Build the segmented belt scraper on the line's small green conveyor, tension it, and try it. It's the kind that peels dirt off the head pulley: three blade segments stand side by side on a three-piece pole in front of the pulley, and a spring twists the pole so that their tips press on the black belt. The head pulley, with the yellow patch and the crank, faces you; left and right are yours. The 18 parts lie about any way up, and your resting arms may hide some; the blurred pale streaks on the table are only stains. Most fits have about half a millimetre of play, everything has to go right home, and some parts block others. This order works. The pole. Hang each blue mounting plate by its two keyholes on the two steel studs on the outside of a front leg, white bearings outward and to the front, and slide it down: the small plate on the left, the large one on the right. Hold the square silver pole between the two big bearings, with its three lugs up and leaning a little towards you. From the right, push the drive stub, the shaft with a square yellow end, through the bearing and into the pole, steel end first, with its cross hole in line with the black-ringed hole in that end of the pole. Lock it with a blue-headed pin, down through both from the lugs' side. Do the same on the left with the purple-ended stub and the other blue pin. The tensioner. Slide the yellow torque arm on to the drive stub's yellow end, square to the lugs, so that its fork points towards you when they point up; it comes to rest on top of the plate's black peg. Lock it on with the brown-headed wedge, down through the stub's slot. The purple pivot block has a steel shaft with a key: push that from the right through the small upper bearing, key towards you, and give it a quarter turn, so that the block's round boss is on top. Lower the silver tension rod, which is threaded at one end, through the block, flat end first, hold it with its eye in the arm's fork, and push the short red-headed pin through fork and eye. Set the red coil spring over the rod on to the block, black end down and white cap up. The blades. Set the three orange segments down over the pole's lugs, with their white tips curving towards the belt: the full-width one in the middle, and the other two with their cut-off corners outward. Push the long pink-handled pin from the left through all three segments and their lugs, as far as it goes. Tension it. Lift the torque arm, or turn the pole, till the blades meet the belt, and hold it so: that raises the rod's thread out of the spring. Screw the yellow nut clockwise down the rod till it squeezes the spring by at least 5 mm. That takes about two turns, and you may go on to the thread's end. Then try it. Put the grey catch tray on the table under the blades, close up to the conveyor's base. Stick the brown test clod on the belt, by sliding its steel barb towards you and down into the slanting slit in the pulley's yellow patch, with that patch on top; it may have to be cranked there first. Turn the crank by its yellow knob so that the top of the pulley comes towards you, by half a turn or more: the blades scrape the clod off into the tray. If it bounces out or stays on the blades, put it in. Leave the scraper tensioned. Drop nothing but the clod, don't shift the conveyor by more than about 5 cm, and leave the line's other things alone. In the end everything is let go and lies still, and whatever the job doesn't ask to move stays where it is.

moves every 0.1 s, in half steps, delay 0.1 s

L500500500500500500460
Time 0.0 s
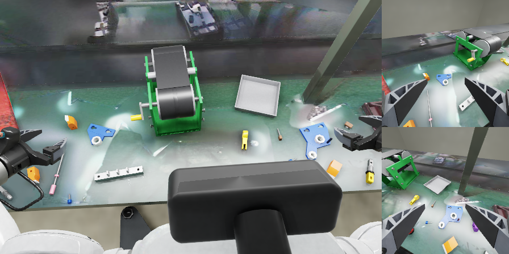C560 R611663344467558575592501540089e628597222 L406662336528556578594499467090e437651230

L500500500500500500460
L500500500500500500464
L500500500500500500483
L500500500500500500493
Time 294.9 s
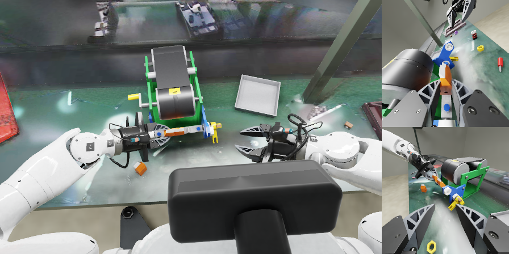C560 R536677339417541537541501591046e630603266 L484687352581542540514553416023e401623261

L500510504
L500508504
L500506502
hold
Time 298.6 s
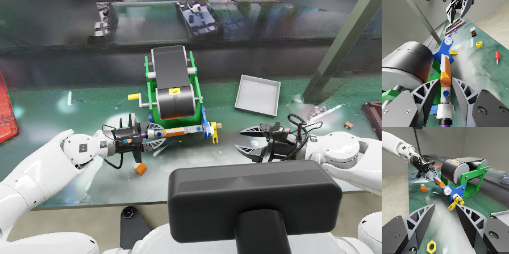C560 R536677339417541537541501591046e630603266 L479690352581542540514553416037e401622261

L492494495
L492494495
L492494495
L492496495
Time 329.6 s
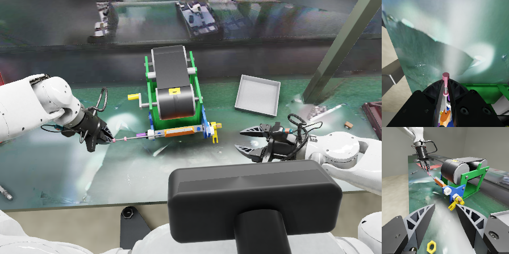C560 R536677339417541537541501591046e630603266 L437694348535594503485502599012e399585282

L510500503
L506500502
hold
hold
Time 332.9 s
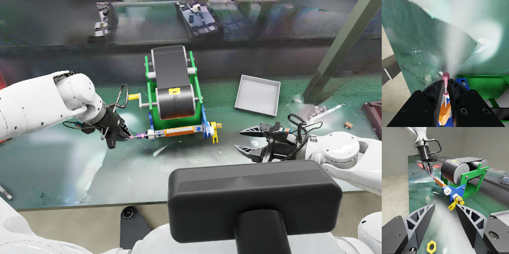C560 R536677339417541537541501591046e630603266 L451694350535594503485502599012e403586288

L522502504
L514500501
L514500501
L514500501
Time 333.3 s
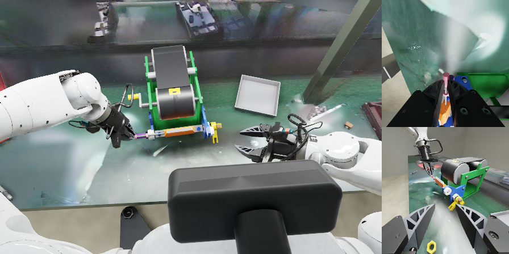C560 R536677339417541537541501591046e630603266 L454694351535594503485502599012e404586289

L516500501
L514502501
L514502501
L512500501
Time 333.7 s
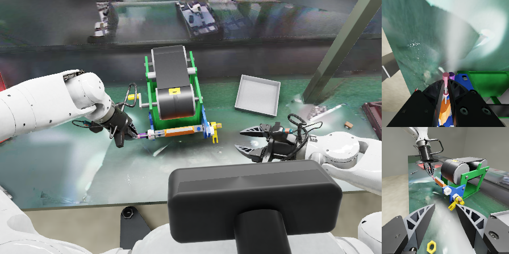C560 R536677339417541537541501591046e630603266 L456694351535594503485502599012e404586290

L510500501
L512500501
L512502501
L514502501
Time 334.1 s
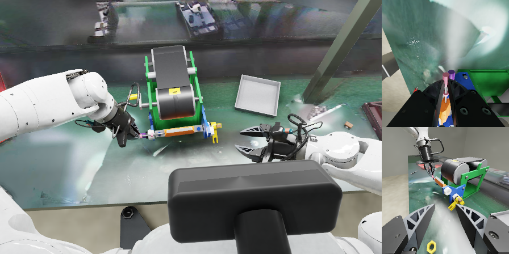C560 R536677339417541537541501591046e630603266 L458694351535594503485502599012e405586291

L512500501
L512500501
L512500501
L512502501
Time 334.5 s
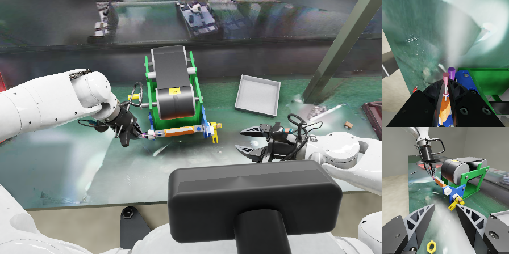C560 R536677339417541537541501591046e630603266 L460694352535594503485502599012e406586291

L512502503
L508500501
hold
hold
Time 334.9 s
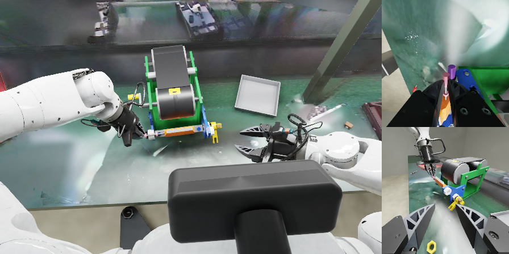C560 R536677339417541537541501591046e630603266 L461694352535594503485502599012e406587292

hold
L502500500502500498526
L502500500502500498526
L500502498500500500520
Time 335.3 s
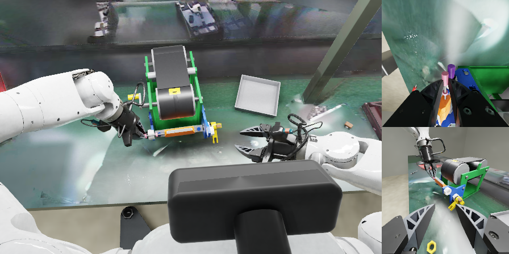C560 R536677339417541537541501591046e630603266 L462694352536593504485501599025e406587292

hold
hold
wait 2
L496490498
L492478499
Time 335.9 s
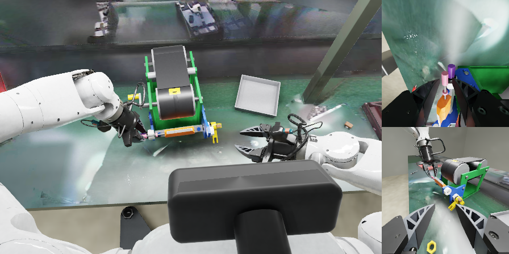C560 R536677339417541537541501591046e630603266 L462694352536593504485501599037e406586292

L490478501
L490478501
L488476497
L486472499
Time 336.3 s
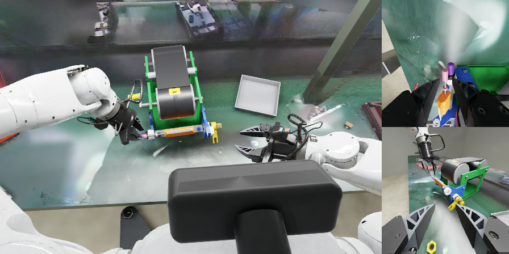C560 R536677339417541537541501591046e630603266 L460689352536593504485501599037e405584290

L486470499
L488470499
L492480499
L494492500
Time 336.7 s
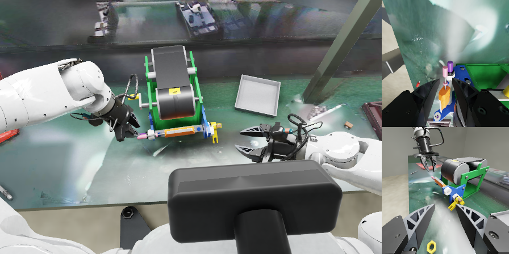C560 R536677339417541537541501591046e630603266 L458684351536593504485501599037e403582288

L496498500
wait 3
R508504507500500496500e500500500
R528518524499502490500e498504502
R560536549500508480500e498510502
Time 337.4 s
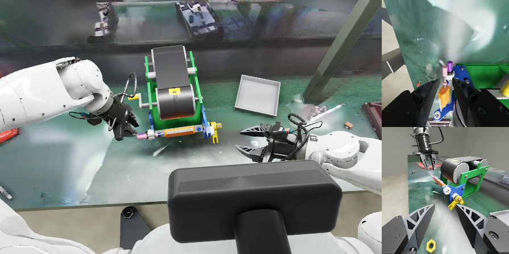C560 R537678340418543537541500591046e630603266 L458683351535593504485501599037e403582287

R593552571498514470500e496514502
R626556586493518465500e494520502
R657556592489526463500e494522502
R688554589487536463500e492524499
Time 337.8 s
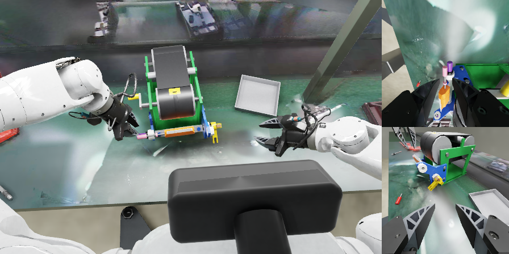C560 R559689354433561543550494587046e629606266 L458683351535593504485501599037e403582287

R707550570481542466500e492526495
R721544545474548470500e492528493
R723536517472554476500e493526491
R712532486471558484500e493524489
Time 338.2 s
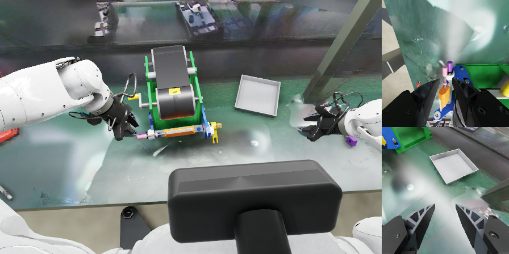C560 R602699366465582546572492569046e628611266 L458683351535593504485501599037e403582287

R690530458471558490500e493522487
R661528440472552496500e495520488
R625524437478544500500e495518488
R588518445484536501500e497514490
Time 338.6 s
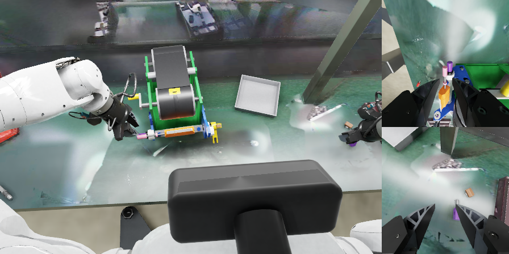C560 R638705356487592537592498538046e627615263 L458683351535593504485501599037e403582287

R549512464490522501500e498508494
R517504485496508502500e498504500
R502502496
hold
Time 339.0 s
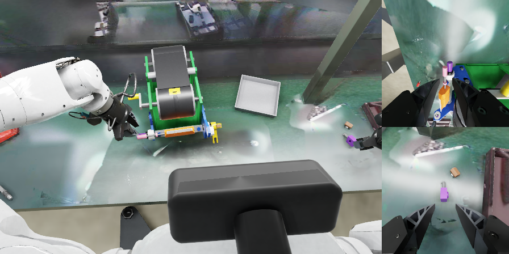C560 R647707350491594532597500526046e626616262 L458683351535593504485501599037e403582287

hold
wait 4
R495510518
R492520531
R485520533
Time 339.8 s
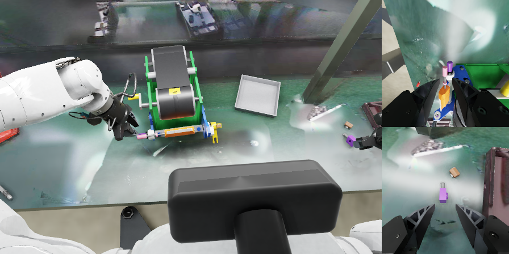C560 R647709352492594532597500526046e625618264 L458683351535593504485501599037e403582287

R488518523
R492516519
R493516515
R495512512
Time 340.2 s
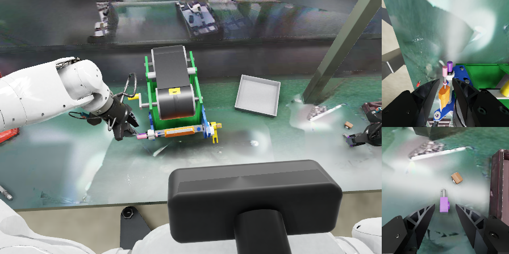C560 R645712356491594532597500525046e622621269 L458683351535593504485501599037e403582287

R495510508
R497510508
R498512506
R498512506
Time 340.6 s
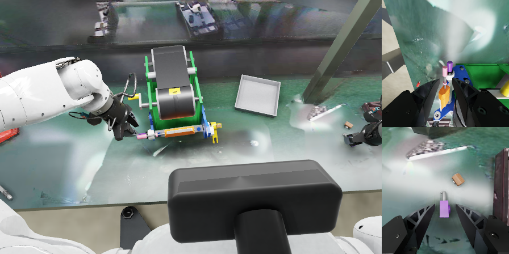C560 R645715358491594532597500525046e620623272 L458683351535593504485501599037e403582287

R498510506
R498506506
R498502504
hold
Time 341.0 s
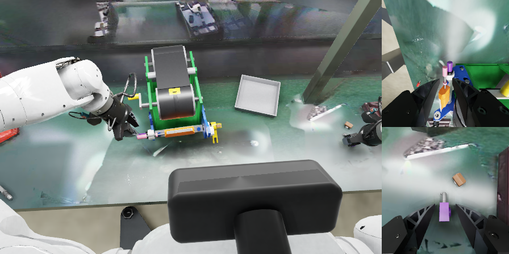C560 R645717358491594532597501525046e619624273 L458683351535593504485501599037e403582287

hold
hold
R500498502502500500460
R500498502502500500460
R502498500500500500468
